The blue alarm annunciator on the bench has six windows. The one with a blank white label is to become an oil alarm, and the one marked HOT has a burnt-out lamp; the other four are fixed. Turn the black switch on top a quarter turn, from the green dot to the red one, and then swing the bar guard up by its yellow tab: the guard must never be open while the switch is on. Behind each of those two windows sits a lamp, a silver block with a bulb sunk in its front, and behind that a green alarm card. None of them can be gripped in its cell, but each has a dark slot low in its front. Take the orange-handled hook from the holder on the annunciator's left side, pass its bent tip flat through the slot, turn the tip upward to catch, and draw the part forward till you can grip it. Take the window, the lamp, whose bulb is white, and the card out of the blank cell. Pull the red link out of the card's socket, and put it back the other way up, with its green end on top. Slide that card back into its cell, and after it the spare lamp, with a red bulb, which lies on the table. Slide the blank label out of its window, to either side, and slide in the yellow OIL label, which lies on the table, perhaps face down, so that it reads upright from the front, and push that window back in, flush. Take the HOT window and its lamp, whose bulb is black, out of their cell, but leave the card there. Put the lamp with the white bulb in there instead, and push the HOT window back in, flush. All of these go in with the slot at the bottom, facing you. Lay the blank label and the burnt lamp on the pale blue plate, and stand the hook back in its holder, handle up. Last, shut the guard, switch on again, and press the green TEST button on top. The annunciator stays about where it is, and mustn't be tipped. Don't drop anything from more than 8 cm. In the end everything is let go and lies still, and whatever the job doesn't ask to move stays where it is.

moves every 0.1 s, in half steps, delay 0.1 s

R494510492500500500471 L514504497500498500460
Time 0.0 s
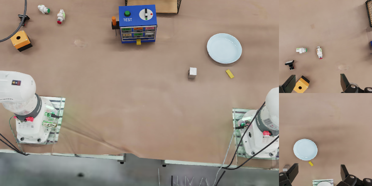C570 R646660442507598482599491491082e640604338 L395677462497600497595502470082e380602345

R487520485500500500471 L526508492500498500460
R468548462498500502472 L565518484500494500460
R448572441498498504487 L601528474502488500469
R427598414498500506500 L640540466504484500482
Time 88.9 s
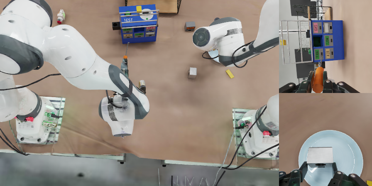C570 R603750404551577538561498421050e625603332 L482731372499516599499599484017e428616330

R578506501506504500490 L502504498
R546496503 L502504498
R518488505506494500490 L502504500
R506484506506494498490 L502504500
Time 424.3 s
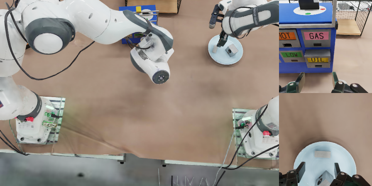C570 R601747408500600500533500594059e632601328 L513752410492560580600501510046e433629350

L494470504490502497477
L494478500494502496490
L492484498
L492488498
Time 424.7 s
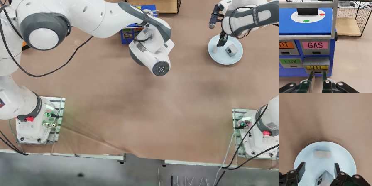C570 R601747408500600500533500594059e632601328 L514750412492564577600500510015e430627352

L492486500
L492486500
L494486498
L494486498
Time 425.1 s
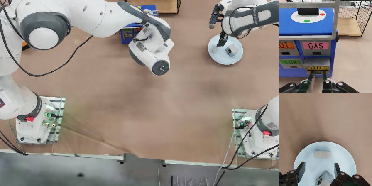C570 R601747408500600500533500594059e632601328 L513750413492564577600500510015e430627352

L494486496
L494486496
L494486496
L496490496
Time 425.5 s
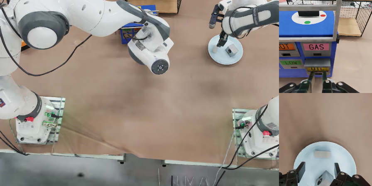C570 R601747408500600500533500594059e632601328 L513749413493564576600500509016e429626352

L498496498
hold
L500504500
L502506502
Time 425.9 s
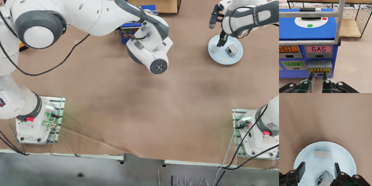C570 R601747408500600500533500594059e632601328 L512748412493564576600500509016e428625352

L502504502
L502504502
L504504502
L504504502
L504504502
L504504502
L504504502
L504504502
L504504502
L504504502
L504504502
L504504502
L504504502
L504504502
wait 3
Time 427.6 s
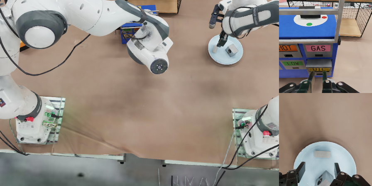C570 R601747408500600500533500594059e632601328 L513748412493565576600500509016e429625352

L500498502
L498498504
L498498506
L497498510
L497498516
L497500520
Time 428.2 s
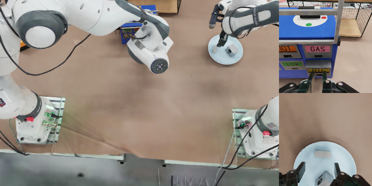C570 R601747408500600500533500594059e632601328 L513748413493564576600500509016e429625352

L497500522
L497500522
L499500520
L499500522
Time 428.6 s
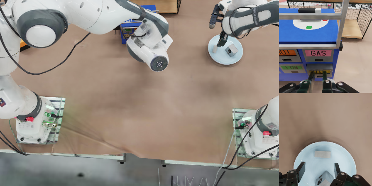C570 R601747408500600500533500594059e632601328 L512748415493565576599499510016e428625353

L499500522
L499500524
L497500524
L499498522
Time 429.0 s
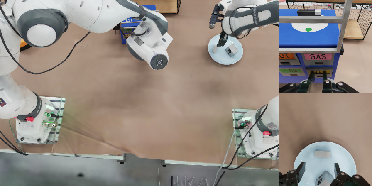C570 R601747408500600500533500594059e632601328 L512748417493565576599499510016e428626354

L499498522
L499498518
L499500518
L499500518
L499500518
L499500518
L499500518
L499500518
L499500518
R492490496500504500484 L499498510
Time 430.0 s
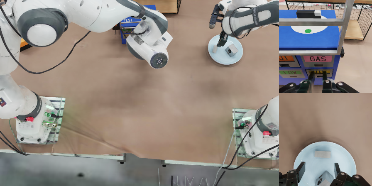C570 R601747408500600500533500594059e632601327 L512748418493565575599500510016e428626354

R484480493500506500484 L500496504
R455452483502516498485 L499490484
R428426472502526498500 L496486464
R396396466502534498500 L469478448498498500500
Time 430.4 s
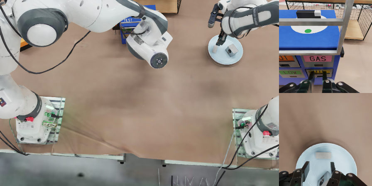C570 R598744407500600501538499592043e632600325 L512748417493565575600499510016e428626354

R376376467504540498500 L438472435494496500500
R360370476504544500500 L384464443490490499500
R355374482502548502500 L339452455486486495500
R349384493500550502500 L308446467482482493500
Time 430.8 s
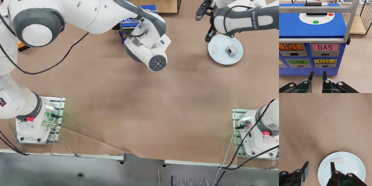C570 R580728402502600504556496583043e632598315 L507749411491569572599501512016e425622352

R346394499498552504500 L290444474481478491500
R338402507498554504500 L286444472482478493500
R333410514498554504500 L292448468484480495500
R325422524500556506500 L298452466484482497500
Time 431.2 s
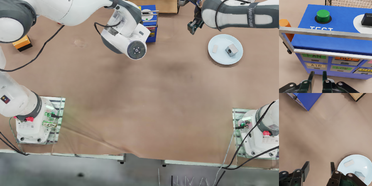C570 R559710400501600507576494565043e631598312 L483745411487577562598499522016e411610347

R322432534500556504500 L302454465484484497500
R321444551502558504500 L304456467486484497500
R317452561504558504500 L304456467488486499500
R316466577506556506500 L328460468492488498500
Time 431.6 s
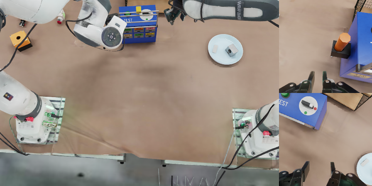C570 R535696401499599511592496540043e624600318 L458741409483583553595500530016e397602337

R315478589506554508500 L354464468496492498500
R329498598504544506500 L398472470
R344512605502534504500e381604631 L434478470
R381526595500522500500e398600612 L460486472
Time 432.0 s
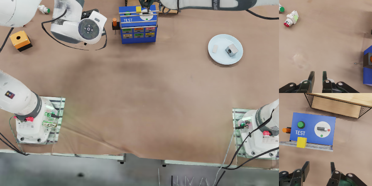C570 R511689410498599517599500516043e612606331 L440737408482585549594500534016e387598327

R409532583498514500500 L475490475
R443530559496508500500 L479492479
R466522540 L479492481
R481514525 L479492481
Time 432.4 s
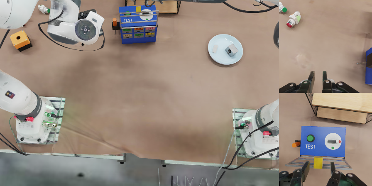C570 R500691419498599517600501509043e603616342 L438737408482585549594500535016e386598324

R487512515 L481490483
R491512513 L485488489
R491516513 L492488494
R491518513 L498492498
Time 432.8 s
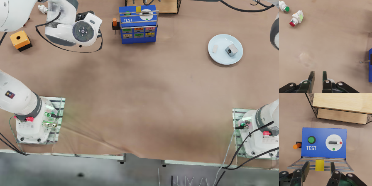C570 R499691420498599517600501509043e601617343 L436736405482585549594500535016e384598322

R491516511
R492510508 L504502500
R496502504 L506506500
R500494500 L506506500
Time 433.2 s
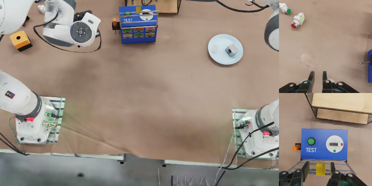C570 R498693422499599516600500508043e600619345 L435735405482585550594499535016e383597319

R502492496 L506506500
R504494496 L506506500
R504496496 L506506502
R506498498 L504506502
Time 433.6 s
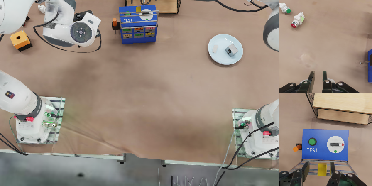C570 R497693422498599516600500508043e599620345 L435735405482585550594499535016e383597319

R506498498 L504506502
R506498498 L504506502
R506498498 L504506502
R506498498 L504506502
R506498498 L504504504
R506500498 L504502504
R506500498 L504500504
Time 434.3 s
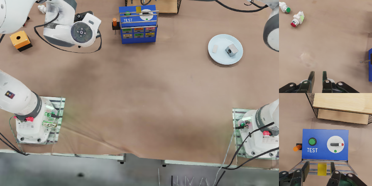C570 R497692422499599516600500508043e599620345 L435736405482585549594500534016e384598320

R506502498
R506502498
R504502498
R504502500
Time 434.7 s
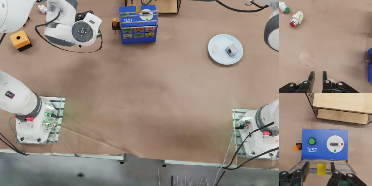C570 R497692421499599516600500508043e599620345 L436736405482585549594500534016e384598321

hold
hold
hold
R496500502
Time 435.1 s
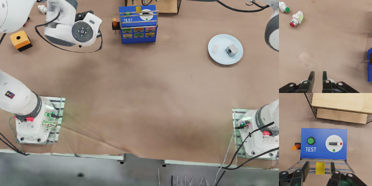C570 R498693421499599516600499508043e600619345 L436736405482585549594500534016e384598321

R496500502
R496504500
R496508500
R498518498502500502500
R500526496
R500532496504502500500
R502534498
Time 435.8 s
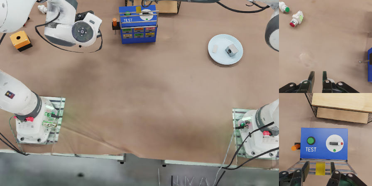C570 R498695421499599516600500508043e600619345 L436736405482585549594500534016e384598321

R502530502
R500526504
R498518506
R496514506
